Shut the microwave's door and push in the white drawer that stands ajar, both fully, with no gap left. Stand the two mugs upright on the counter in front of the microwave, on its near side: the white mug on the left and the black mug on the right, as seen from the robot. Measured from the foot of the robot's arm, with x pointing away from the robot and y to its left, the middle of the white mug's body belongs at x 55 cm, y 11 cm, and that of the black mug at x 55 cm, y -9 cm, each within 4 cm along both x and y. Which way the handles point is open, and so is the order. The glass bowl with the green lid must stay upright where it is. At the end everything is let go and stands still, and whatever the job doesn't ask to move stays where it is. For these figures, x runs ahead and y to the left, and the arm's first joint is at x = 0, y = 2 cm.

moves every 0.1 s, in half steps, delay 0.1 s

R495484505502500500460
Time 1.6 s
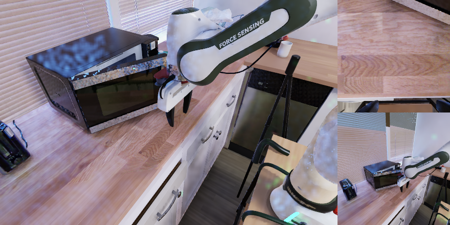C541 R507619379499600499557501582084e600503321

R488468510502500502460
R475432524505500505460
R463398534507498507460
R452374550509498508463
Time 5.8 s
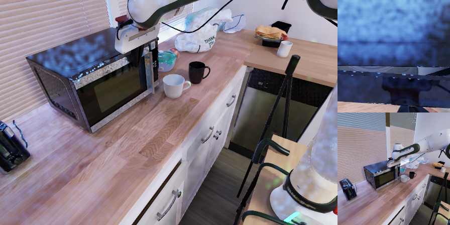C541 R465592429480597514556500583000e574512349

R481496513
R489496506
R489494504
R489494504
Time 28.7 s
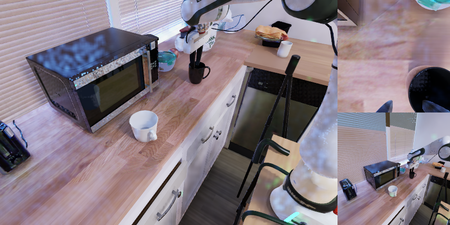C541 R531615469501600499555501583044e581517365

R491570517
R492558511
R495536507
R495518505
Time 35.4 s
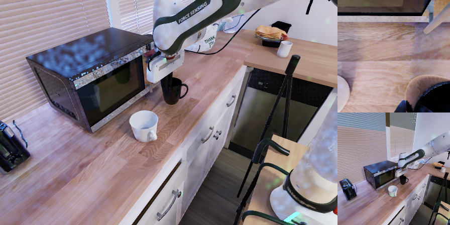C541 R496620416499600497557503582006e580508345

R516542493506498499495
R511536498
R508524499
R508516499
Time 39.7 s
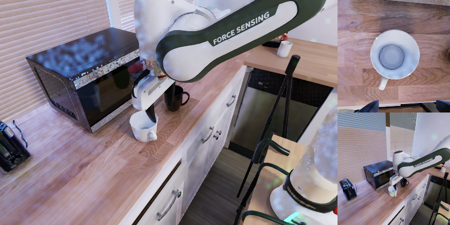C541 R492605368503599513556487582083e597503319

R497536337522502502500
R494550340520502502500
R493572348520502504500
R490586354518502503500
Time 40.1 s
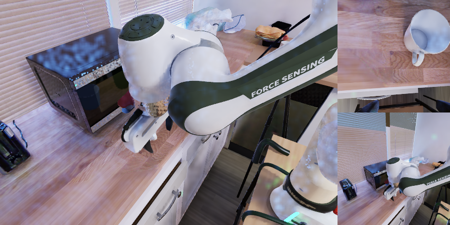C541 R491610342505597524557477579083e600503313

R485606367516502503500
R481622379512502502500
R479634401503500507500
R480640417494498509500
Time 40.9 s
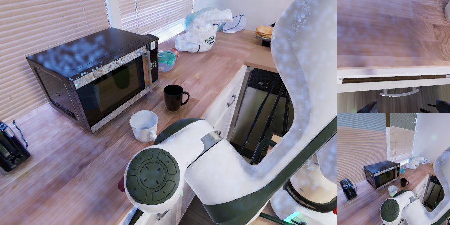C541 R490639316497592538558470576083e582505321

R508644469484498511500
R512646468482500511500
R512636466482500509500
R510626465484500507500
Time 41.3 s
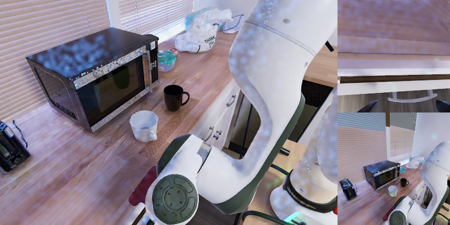C541 R490656316489592536559477577083e568510331

R499596471487498504500
R486570479489498502500
R472544485490500500500
R467530492490500500500
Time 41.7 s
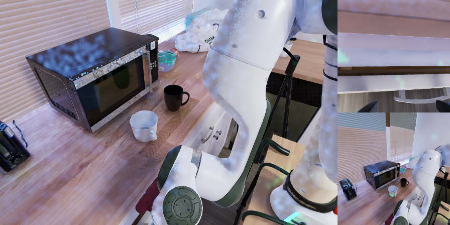C541 R491669317487593534560480578083e558516337

R469522494492500501500
R468520498492498501500
R463516503494496501500
R458516507494496501500e475518504
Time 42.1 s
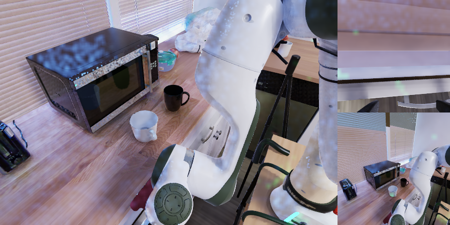C541 R487670318487593533561481577083e555518338

R456516508494496499500e475518504
R456516508494496499500
R467516500494498499500
R479516492492498499500
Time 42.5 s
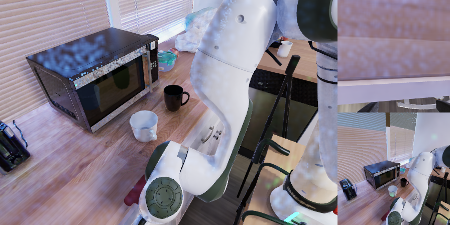C541 R483670321486593533560481578083e554519339

R479512492494500501500
R481512494494500501500
R481510494
R481510494
R481510494
R481510494
R481510494
R481510494
R481510494
R481510494
R481510494
R492510486
R504510478
R528500460
R553490445
R566452439494502497500
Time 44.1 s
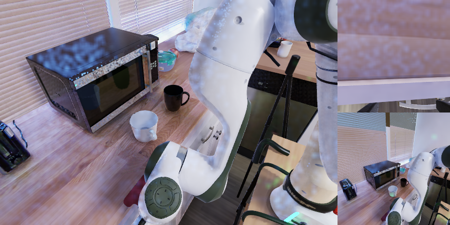C541 R483671320486594532559482578083e554519338

R574412440495502493500
R562378458496502491500
R550360481499498492500
R542380504503498494500
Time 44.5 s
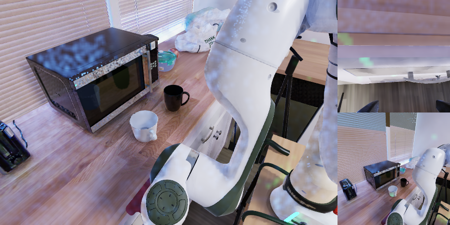C541 R488661310491596528560482578083e562513333

R539406511503498494500
R533448510
R528478505
R522496502
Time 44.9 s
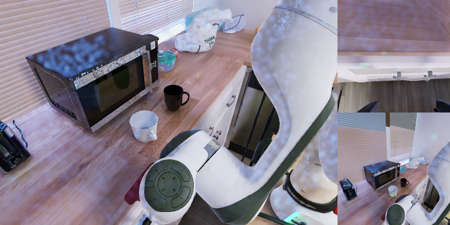C541 R491647311493595530559480578083e577506324

R519506497
R517504495
R514504492
R511502494
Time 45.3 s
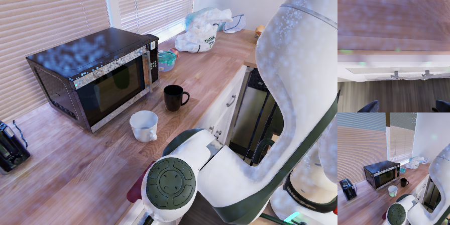C541 R492647312494595530559479578083e579506323

R507500495
hold
R500496500
R498496502
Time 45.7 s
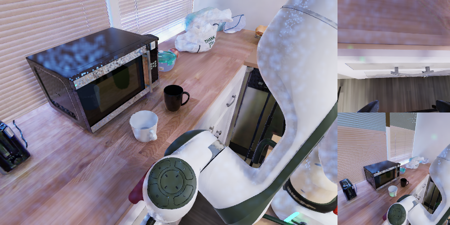C541 R494647311495596529558479578083e579506323

R498496502
hold
hold
hold
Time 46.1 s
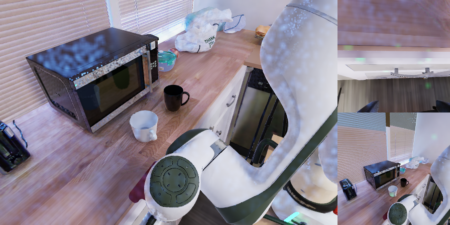C541 R494647311494595529558480579083e580505322

hold
hold
hold
hold
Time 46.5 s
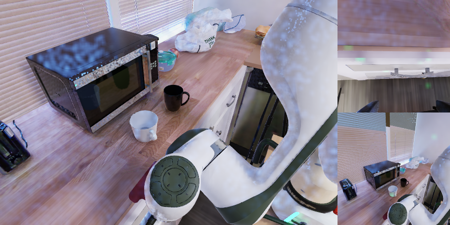C541 R493647311494595529558480579083e580505322

hold
hold
hold
hold
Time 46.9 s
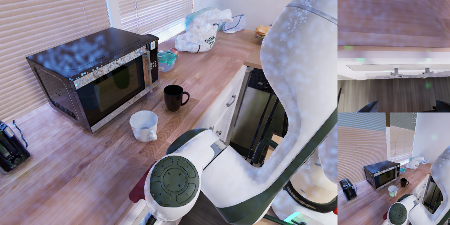C541 R493647311494595529558480579083e580505322

hold
hold
hold
hold
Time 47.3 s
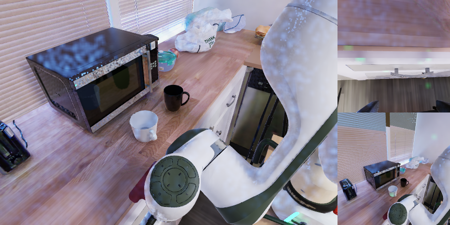C541 R493647311494595529558480579083e580505322

done
